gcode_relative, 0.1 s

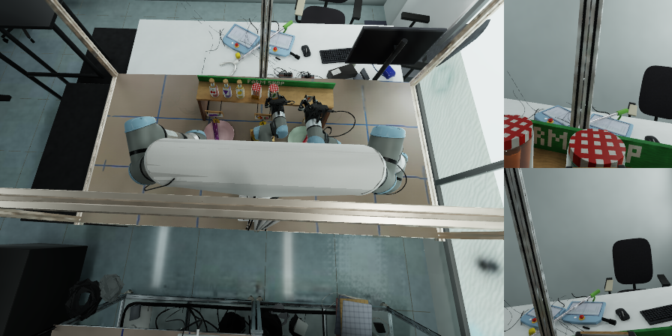R 495 -256 477, 98 2 -20, -1 -99 -15, 43. L 623 -75 315, 97 12 -22, 15 -98 10, 43. Camera -233 23 1540, 29 2 -96, 4 -100 -1

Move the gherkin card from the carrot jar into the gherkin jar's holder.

T1 G91 G1 X0.0 Y0.0 Z0.0 A0.0 B0.0 C0.0 S29.8
T2 G91 G1 X-0.1 Y-0.3 Z-1.2 A0.6 B0.0 C0.1 S30.1
